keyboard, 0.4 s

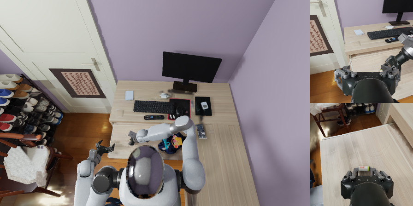R -252 1407 474, -47 87 16, 32 0 95, 39. L -381 1220 415, 21 57 79, 96 2 -28, 102. Camera 1422, -1 85 53, 100 2 0

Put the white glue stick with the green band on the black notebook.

R> d1 r46 x39
